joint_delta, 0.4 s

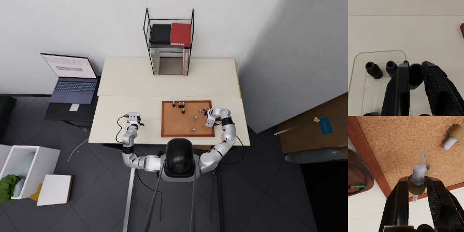R joints -76 -60 60 38 -45 -67 38, 352 -198 82, 27 17 -95, 15 97 21, 19. L joints -11 53 29 -24 -71 74 18, 313 290 127, 83 2 -56, 2 -100 -1, 15. Camera -28 23 1045, 36 2 -93, 1 -100 -1

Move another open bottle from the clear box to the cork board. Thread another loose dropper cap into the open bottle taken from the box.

R487490499572688467574481 L447514386465512471414485
